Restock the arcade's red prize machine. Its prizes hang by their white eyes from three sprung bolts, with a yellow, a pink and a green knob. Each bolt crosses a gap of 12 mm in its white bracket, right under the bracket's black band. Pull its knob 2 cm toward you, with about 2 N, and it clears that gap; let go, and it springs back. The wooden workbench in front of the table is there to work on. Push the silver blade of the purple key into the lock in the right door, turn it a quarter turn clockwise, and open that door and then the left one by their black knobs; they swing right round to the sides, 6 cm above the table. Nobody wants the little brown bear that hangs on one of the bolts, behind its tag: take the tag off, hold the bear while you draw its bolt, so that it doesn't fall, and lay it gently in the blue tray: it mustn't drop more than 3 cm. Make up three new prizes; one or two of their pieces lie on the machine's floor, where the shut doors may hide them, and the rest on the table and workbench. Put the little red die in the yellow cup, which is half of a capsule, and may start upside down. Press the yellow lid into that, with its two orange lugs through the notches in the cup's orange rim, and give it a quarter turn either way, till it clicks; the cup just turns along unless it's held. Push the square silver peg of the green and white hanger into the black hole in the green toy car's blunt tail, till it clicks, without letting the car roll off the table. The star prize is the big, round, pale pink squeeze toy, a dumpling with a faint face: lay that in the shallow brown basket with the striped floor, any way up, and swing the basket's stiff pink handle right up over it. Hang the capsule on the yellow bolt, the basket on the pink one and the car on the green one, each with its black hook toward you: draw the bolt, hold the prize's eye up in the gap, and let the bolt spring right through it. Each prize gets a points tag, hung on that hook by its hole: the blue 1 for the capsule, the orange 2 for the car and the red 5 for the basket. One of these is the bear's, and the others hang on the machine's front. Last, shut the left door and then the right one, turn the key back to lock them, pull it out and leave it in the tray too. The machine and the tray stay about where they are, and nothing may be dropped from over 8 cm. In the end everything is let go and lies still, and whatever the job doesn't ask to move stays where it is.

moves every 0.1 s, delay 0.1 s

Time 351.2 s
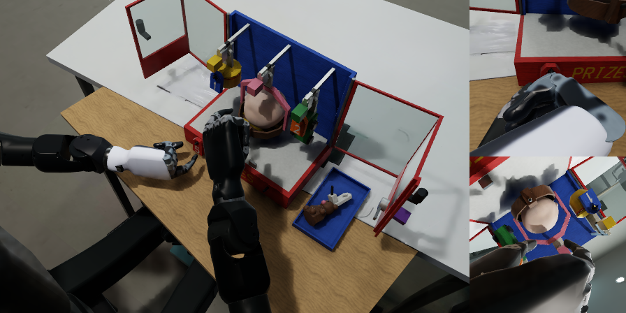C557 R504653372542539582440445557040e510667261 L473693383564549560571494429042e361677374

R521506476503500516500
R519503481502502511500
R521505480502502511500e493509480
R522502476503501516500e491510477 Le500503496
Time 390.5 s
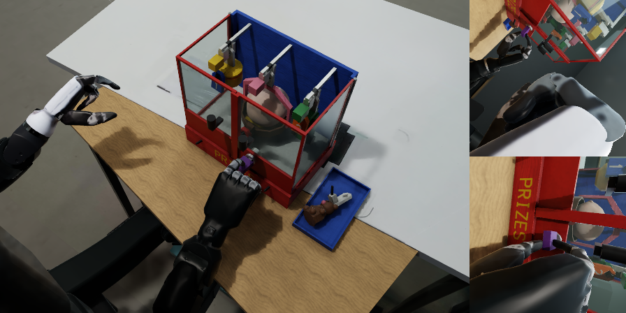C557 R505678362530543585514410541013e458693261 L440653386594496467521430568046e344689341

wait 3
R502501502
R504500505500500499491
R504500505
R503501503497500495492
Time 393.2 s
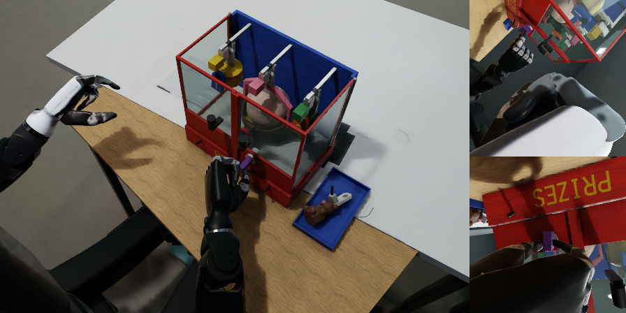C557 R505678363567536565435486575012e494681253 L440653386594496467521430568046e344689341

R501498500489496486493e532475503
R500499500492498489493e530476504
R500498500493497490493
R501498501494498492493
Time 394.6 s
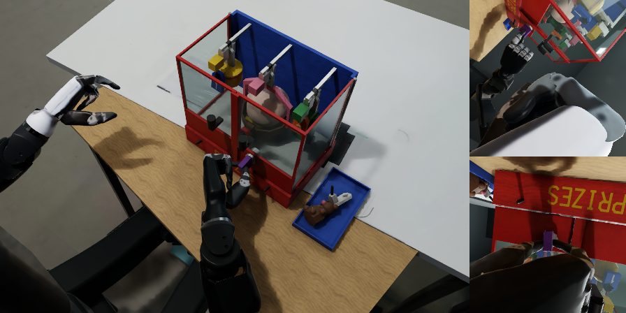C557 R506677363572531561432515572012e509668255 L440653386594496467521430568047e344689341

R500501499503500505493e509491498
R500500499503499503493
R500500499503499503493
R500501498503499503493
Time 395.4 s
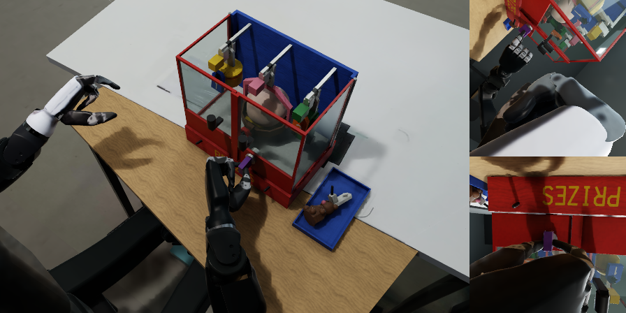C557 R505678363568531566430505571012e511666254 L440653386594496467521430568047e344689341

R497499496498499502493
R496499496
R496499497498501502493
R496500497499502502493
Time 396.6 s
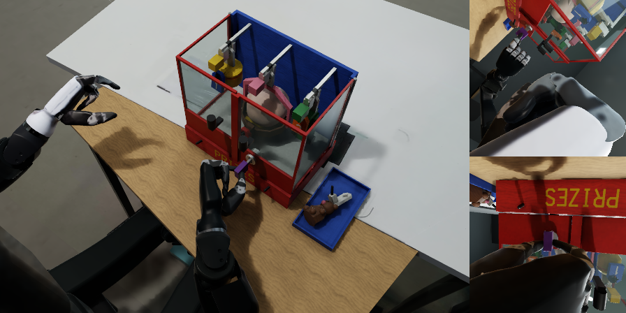C557 R503678360572532561434505575012e512666254 L440653386594496467521430568047e344689341

R499498499498498502493
R500498499500497500493
R501499499502497499493
hold
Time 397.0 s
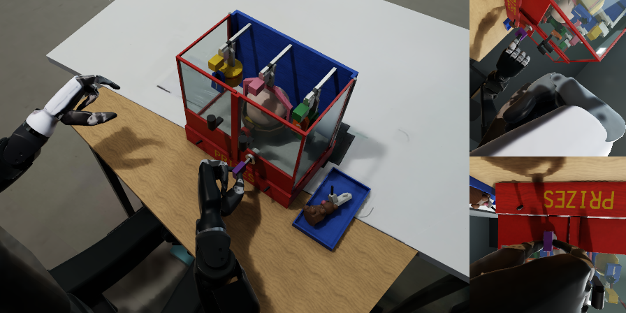C557 R502678360570534563432505573012e513665253 L440653386594496467521430568047e344689341

Re503497499
Re503497500
hold
hold
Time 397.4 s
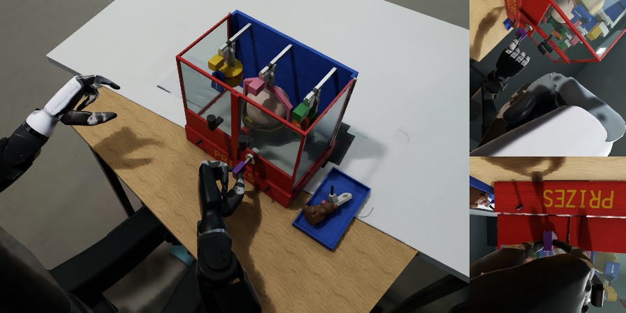C557 R502678360569533564431505572012e513664253 L440653386594496467521430568047e344689341

hold
hold
hold
hold
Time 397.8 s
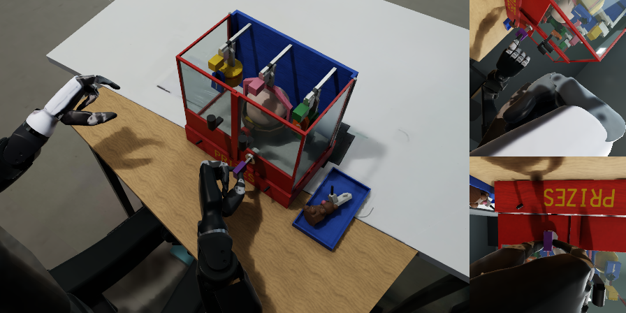C557 R503677360570533564431504573012e513664253 L440653386594496467521430568047e344689341

hold
R493500492
R486500483
R494502478499500507493
R507508475497500514493
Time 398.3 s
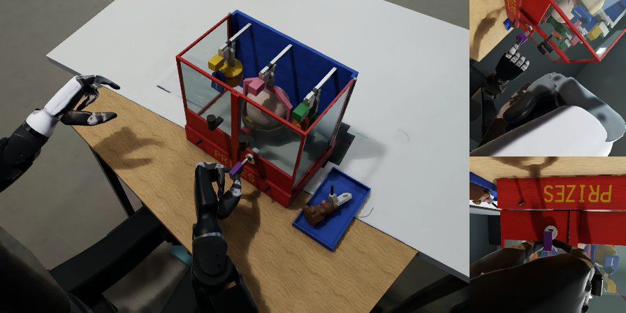C557 R500676357569534564431502573012e514664251 L440653386594496467521430568047e344689341

R524505475498503516493
R532502475498504516493
R526502481499503510493
R528502482499504509493
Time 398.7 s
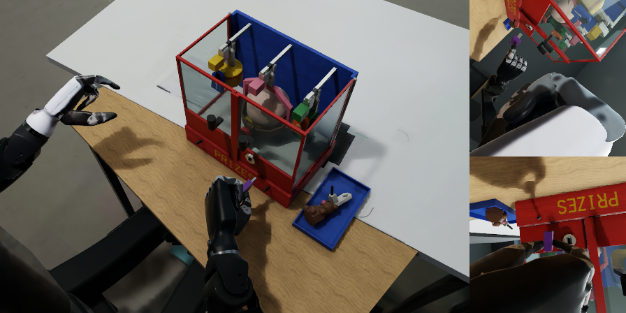C557 R507678348561550562434489574012e516661241 L440653386594496467521430568047e344689341

R531504481498504514493
R529501483498503510493
R533500484498504509493
R535500485498504513493
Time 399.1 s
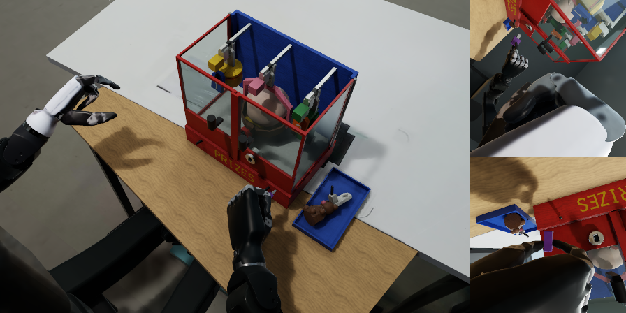C557 R516679342553562559439479577012e518656234 L440653386594496467521430568047e344689341

R532500487499504510493
R534499492499504509493
R535500495499504513493
R533499497499504510493
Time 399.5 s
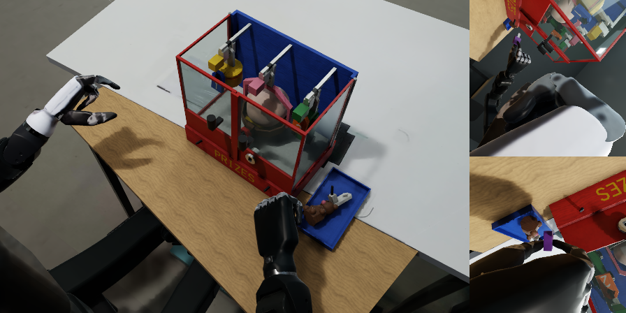C557 R528680338542572555448470580012e520652230 L440653386594496467521430568047e344689341

R535497500500505510493
R536499501500505514493
R530499501500504510493
R529502502499504510493
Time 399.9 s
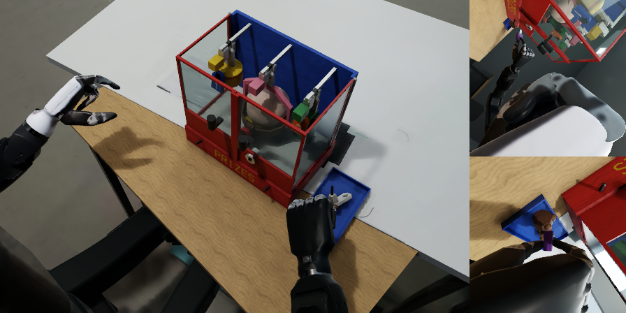C557 R541681337532580551460462584012e522649232 L440653386594496467521430568047e344689341

R528507503499504514493
R524504503500504509493
R513508504501502506493
R506513504501500507493e504496512
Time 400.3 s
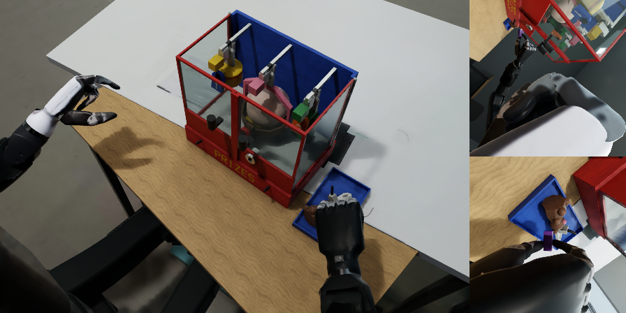C557 R551684336523585548471459586012e523647235 L440653386594496467521430568047e344689341

R504513502500501505493e505493510
R503511502
R501507503
R500509501
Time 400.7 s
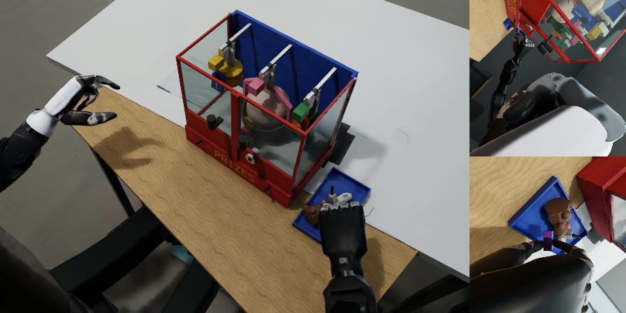C557 R553689337518586548474457587012e524647238 L440653386594496467521430568047e344689341

R497511501
R498509501e502496505
R498508501e503495506
R499507501
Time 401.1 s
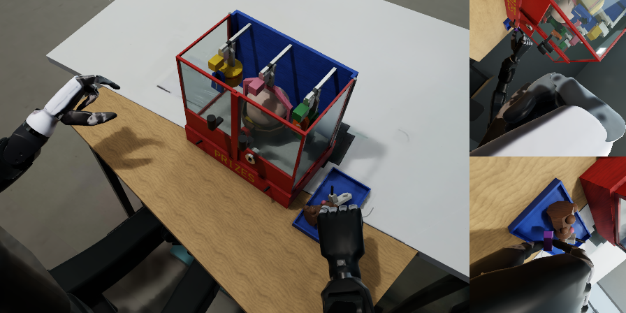C557 R552693337518586548474457586012e524647240 L440653386594496467521430568047e344689341

R501503503
R500504502
R498503501
R498501501
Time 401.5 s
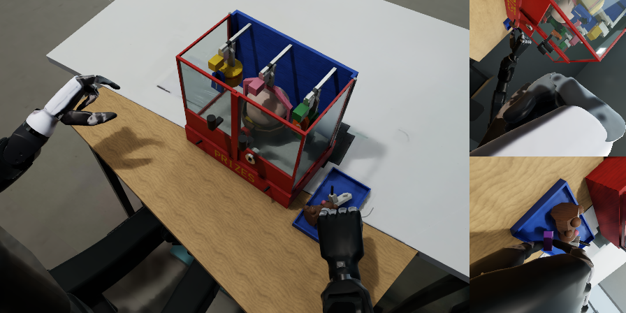C557 R553694337518586548474457587012e524647241 L440653386594496467521430568047e344689341

R498501501
R498501501
hold
hold
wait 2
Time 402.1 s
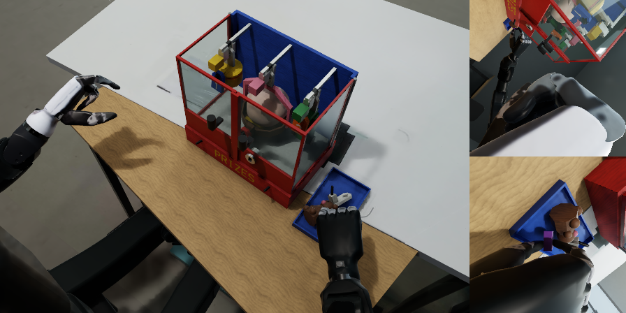C557 R552694338518586548474457586012e524647241 L440653386594496467521430568047e344689341

hold
R500500500500500500523
R500500500500500500523
R500500500500500500512
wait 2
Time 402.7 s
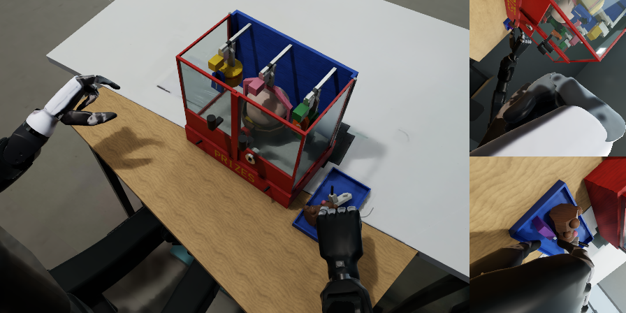C557 R552694338518586549474457586024e524647241 L440653386594496467521430568047e344689341

hold
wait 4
R499495497
R498490494
R498484490
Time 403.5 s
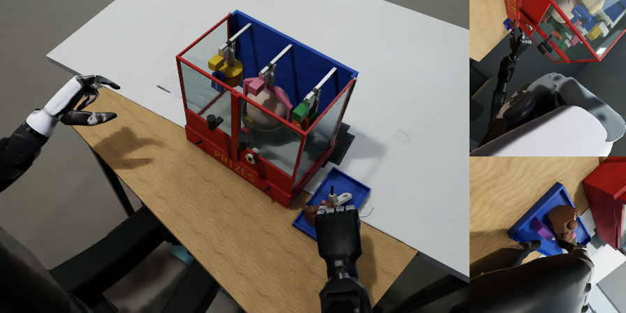C557 R551694338517585549473456586024e524647240 L440653386594496467521430568047e344689341

R501479487
R499476485501501502500
R497475483502502504500e504479478
R493476481504504509500e501482475
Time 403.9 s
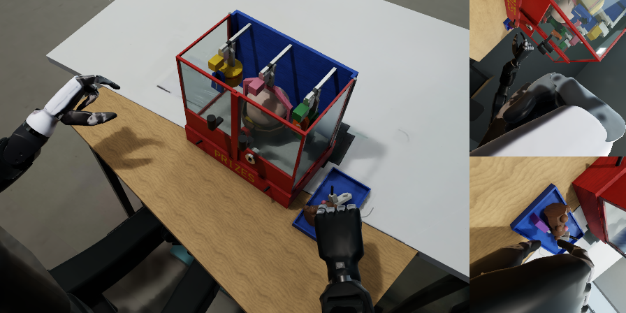C557 R549685334515585551474454585024e525642234 L440653386594496467521430568047e344689341

R490477479506505513500
R487479479507505515500
R485482478507505516500
R484482478507505516500
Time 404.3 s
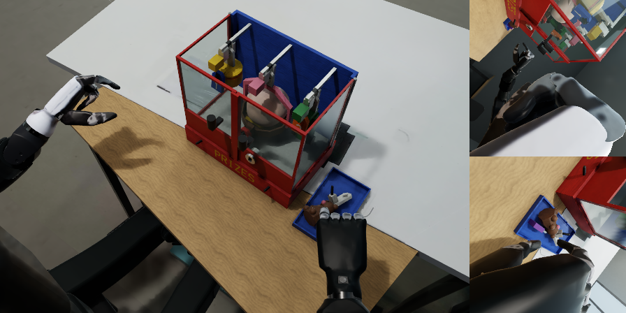C557 R544676328502581558489442581024e524638225 L440653386594496467521430568047e344689341

R484483477507505516500
R484483477507505516500
R483483477507505517500
R482483477507505517500
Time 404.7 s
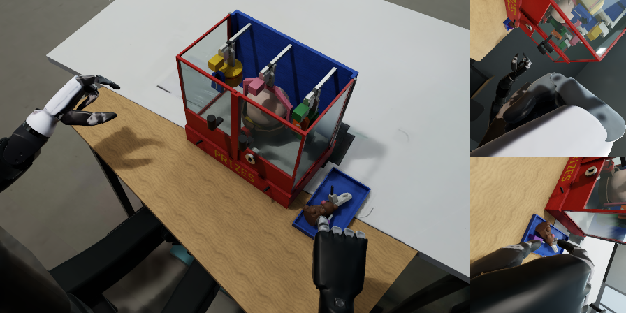C557 R537667321488572568509433573024e521636215 L440653386594496467521430568047e344689341

R482483476506505516500
R482484475506505516500
R482483476507505516500
R482484475507504516500
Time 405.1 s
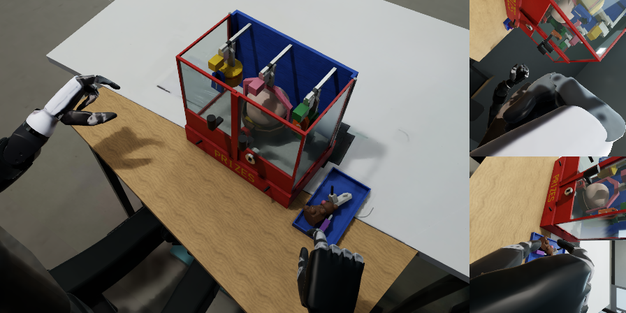C557 R530659313477559577530429564024e517633206 L440653386594496467521430568047e344689341

R482484475507504516500
R484487478505504514500e486491479
R485490481504503512500e488493482
R491496488502501507500
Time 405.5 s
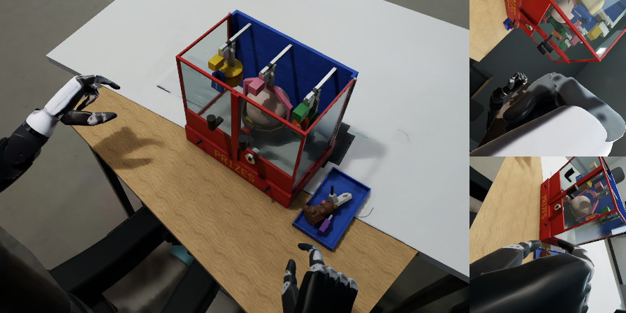C557 R524652306471545584548431554024e513629199 L440653386594496467521430568047e344689341

R496501494500500503500
R500500498
hold
hold
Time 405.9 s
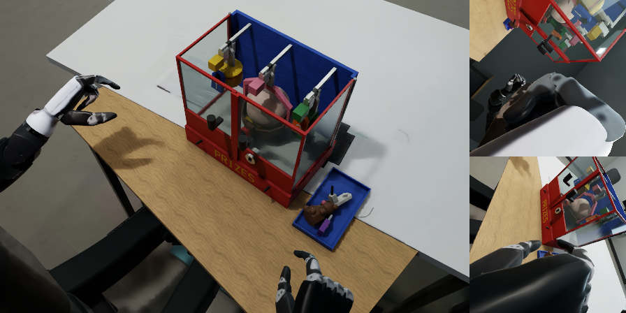C557 R523652303469543585551432553024e511628196 L440653386594496467521430568047e344689341

hold
hold
hold
hold
hold
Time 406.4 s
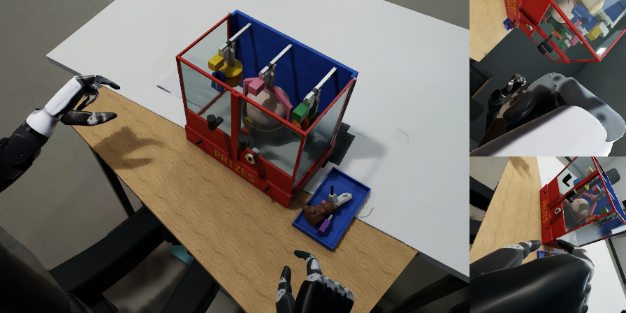C557 R523652303469543585551432553024e511628196 L440653386594496467521430568047e344689341

hold
hold
hold
hold
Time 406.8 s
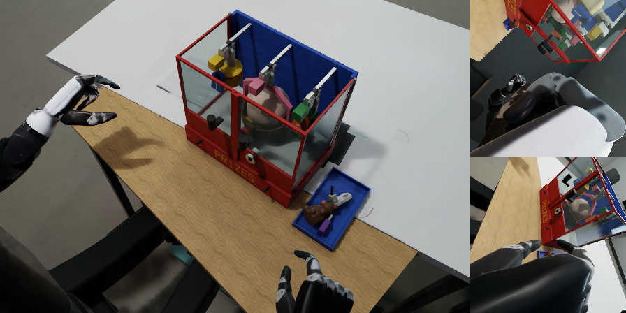C557 R523652303469543585551432553024e511628196 L440653386594496467521430568047e344689341

hold
hold
hold
hold
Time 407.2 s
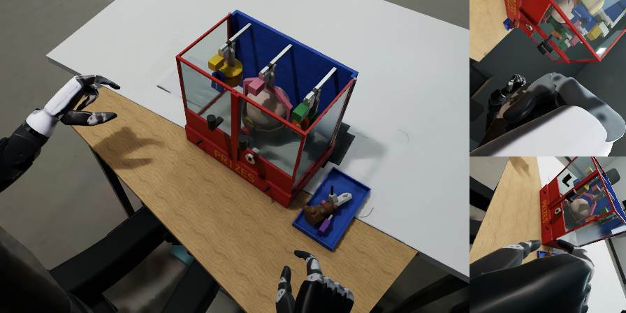C557 R523652303469543585551432553024e511628196 L440653386594496467521430568047e344689341

done
